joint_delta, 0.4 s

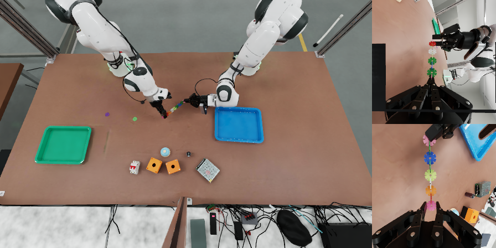R joints 19 16 18 -134 -29 171 -66, 453 -133 112, 31 24 -92, 70 60 39, 31. L joints -22 29 -18 -129 -105 125 83, 339 14 105, -17 -94 -30, -29 -25 92, 2. Camera 848 29 1043, -34 -1 -94, 0 100 -1

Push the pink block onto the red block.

R501499505498504502500474 L500500500501500499500498
